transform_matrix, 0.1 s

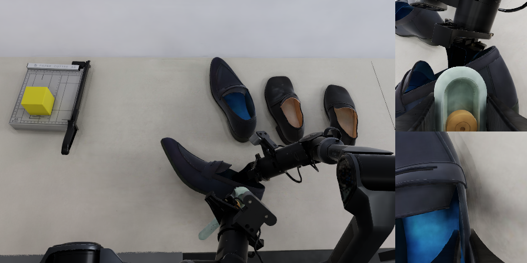R 272 -147 49, -11 80 -59, 41 -51 -76, 6. L 184 -127 132, 74 -26 -62, -59 -69 -41, 42. Camera -11 3 859, 47 -5 -88, -4 -100 4
right matrix: 0.903 0.414 -0.114 0.272 0.333 -0.506 0.796 -0.147 0.272 -0.756 -0.595 0.049; gripper: 0.006
left matrix: 0.321 -0.590 0.741 0.184 -0.672 -0.693 -0.261 -0.127 0.667 -0.414 -0.619 0.132; gripper: 0.042

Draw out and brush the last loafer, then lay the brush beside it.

right matrix: 0.904 0.411 -0.115 0.272 0.331 -0.507 0.796 -0.147 0.269 -0.757 -0.595 0.049; gripper: 0.000
left matrix: 0.266 -0.600 0.754 0.175 -0.721 -0.643 -0.258 -0.154 0.640 -0.475 -0.604 0.111; gripper: 0.000
